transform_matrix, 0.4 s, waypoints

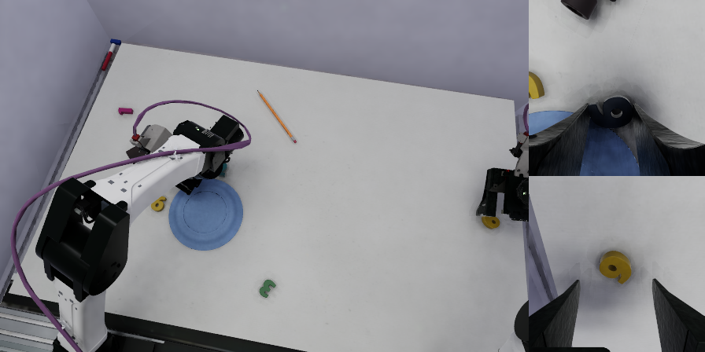R 444 -483 37, 29 -1 -96, -4 100 -2, 75. L 399 248 22, 16 65 -74, 97 -25 -1, 39. Camera 145 1 779, 36 7 -93, 19 -98 0
right matrix: -0.956 -0.040 0.292 0.444 -0.045 0.999 -0.011 -0.483 -0.291 -0.024 -0.956 0.037; gripper: 0.075
left matrix: 0.188 0.969 0.161 0.399 0.716 -0.248 0.652 0.248 0.672 -0.008 -0.741 0.022; gripper: 0.039

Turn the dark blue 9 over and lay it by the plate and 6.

right matrix: -0.966 -0.014 0.258 0.433 -0.014 1.000 0.004 -0.485 -0.258 0.000 -0.966 0.021
left matrix: 0.173 0.969 0.178 0.400 0.687 -0.248 0.683 0.254 0.705 0.004 -0.709 0.025; gripper: 0.000
